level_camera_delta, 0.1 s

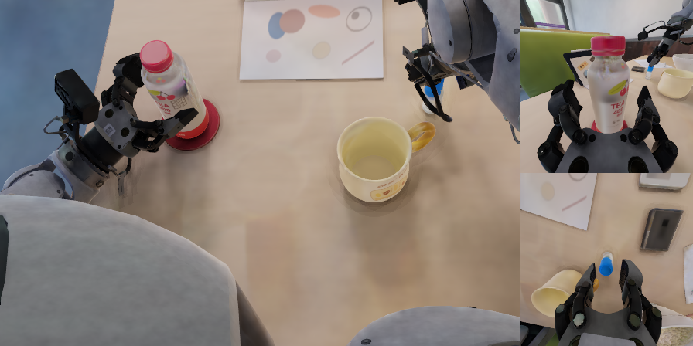R 126 785 487, -8 94 33, 97 0 24, 44. L -234 752 484, 76 -21 62, 63 1 -78, 103. Camera 867, -13 90 41, 99 14 0

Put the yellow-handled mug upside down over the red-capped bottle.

R501491497500500500501 L499500499499500500501
